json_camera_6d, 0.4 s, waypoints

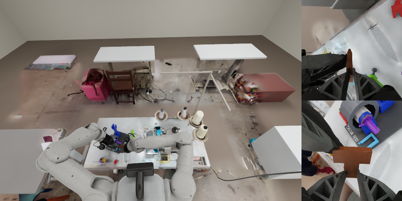R -234 406 1030, -58 44 69, 72 -12 68, 19. L -262 376 1021, 61 61 50, -67 8 73, 9. Camera 1216, -2 -66 -75
{"right": {"position": [-0.234, 0.406, 1.030], "rotation": [-0.383, -0.890, 0.249, 0.723, -0.120, 0.681], "gripper": 0.019}, "left": {"position": [-0.262, 0.376, 1.021], "rotation": [-0.410, 0.787, -0.461, -0.674, 0.080, 0.735], "gripper": 0.009}}

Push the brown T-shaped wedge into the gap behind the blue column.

{"right": {"position": [-0.234, 0.406, 1.031], "rotation": [-0.383, -0.890, 0.249, 0.722, -0.121, 0.681], "gripper": 0.009}, "left": {"position": [-0.262, 0.376, 1.021], "rotation": [-0.409, 0.788, -0.461, -0.675, 0.079, 0.734], "gripper": 0.000}}
